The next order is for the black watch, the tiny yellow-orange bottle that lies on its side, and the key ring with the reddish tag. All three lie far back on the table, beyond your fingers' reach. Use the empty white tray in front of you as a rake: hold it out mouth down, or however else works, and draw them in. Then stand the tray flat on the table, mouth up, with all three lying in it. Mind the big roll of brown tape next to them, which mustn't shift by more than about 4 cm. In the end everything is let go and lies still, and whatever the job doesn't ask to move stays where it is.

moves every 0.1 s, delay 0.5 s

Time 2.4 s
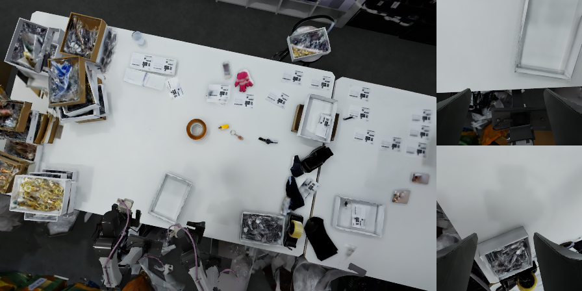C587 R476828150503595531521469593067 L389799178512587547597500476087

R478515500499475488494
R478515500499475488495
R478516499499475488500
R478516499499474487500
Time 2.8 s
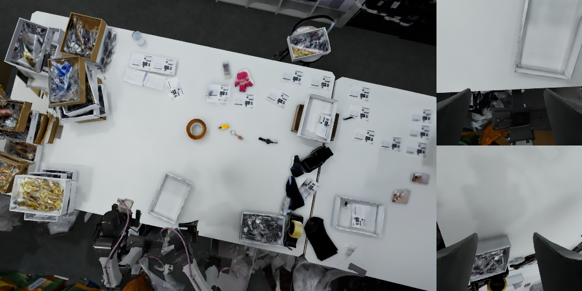C587 R468833150505595530493471595067 L389799178512587547597500476087

R477516499499474487500
R477516498500474488500
R477516498500474488500
R478516497499474488495
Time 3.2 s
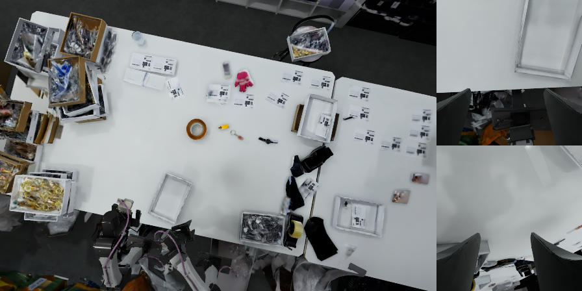C587 R459839149508595530462475589060 L389799178512587547597500476087

R478516498499474487495
R478516497500475488495
R480514497500477489500
R485511498500481490500
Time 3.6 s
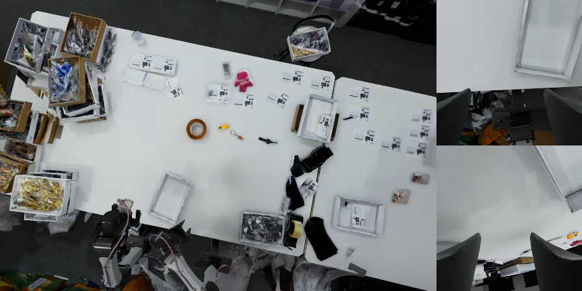C587 R450845148509595531438482576059 L389799178512587547597500476087

R488509499500484492500
R489508499501486493500
R490507499501488494500
R491507499501489494500
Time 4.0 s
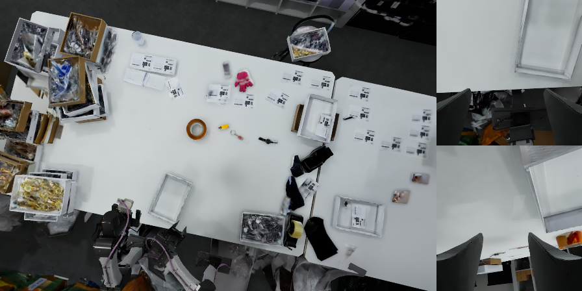C587 R443850146511594531421489561054 L389799178512587547597500476087

R494505499501492495500
R495505499501492495500
R494505499501492495500
R493506499500491495500
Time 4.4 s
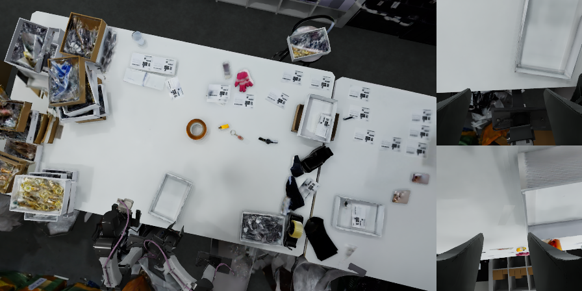C587 R439853146512594533413494548054 L389799178512587547597500476087

R495505499500493496500
R497503500501495497500
R498501500501497498500
R499501499501498498500
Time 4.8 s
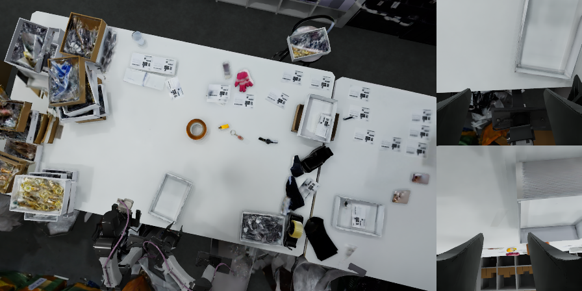C587 R438854145512593533410496543054 L389799178512587547597500476087

R499501500501498498500
R499501500501498498500
hold
hold
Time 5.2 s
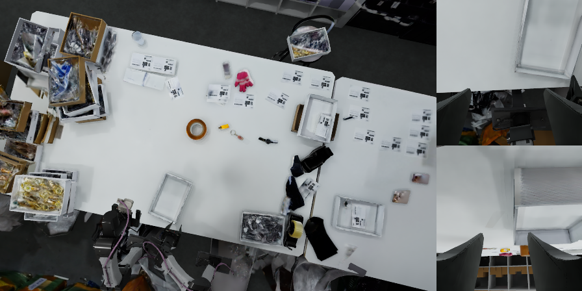C587 R436855145512593533408498539054 L389799178512587547597500476087

hold
hold
hold
R498507507
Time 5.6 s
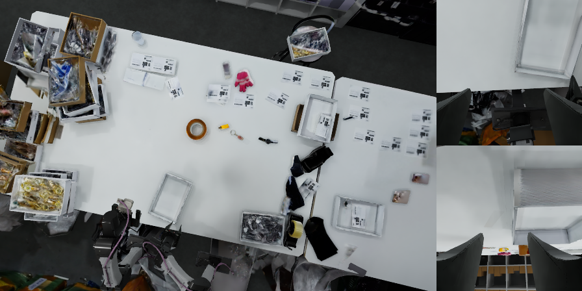C587 R436855145513593534407499538054 L389799178512587547597500476087

R495514515501500499500
R500519519
R506517520
R509511519
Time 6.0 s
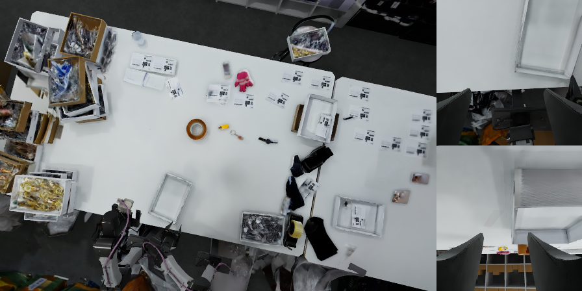C587 R436855145514593535407500537054 L389799178512587547597500476087

R509510513
R507511509
R506511506
R506510506
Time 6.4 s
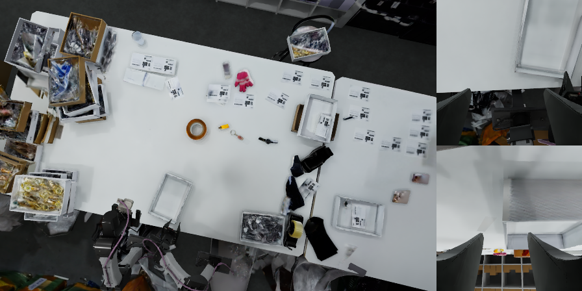C587 R434861149513593536407499536054 L389799178512587547597500476087

R506507505
R505506503
R503507501
R503508499
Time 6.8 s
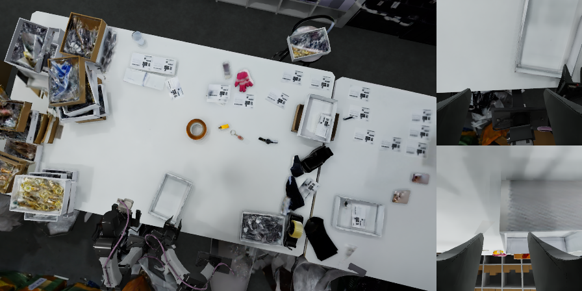C587 R435865152513592536407500536054 L389799178512587547597500476087

R504507498498501499486
R505507498498501499486
R505507498497502499492
R505507497497502499500
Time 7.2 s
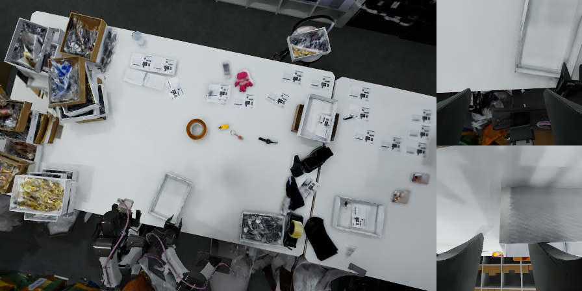C587 R435866153513592537406499535054 L389799178512587547597500476087

R505507497497502499500
R504507497497501499500
R503506497498501499488
R503506497498501499488
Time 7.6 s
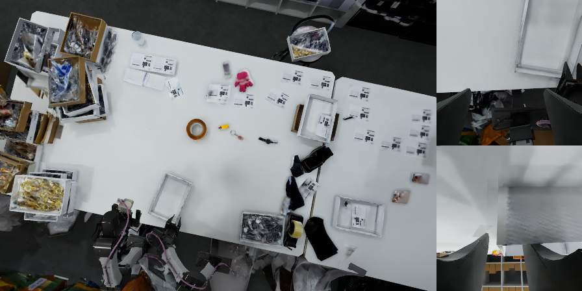C587 R435866153513592538407499536040 L389799178512587547597500476087

R503506497498501499493
R503506496
R503506496497501499500
R503506496
R503505496497501499471
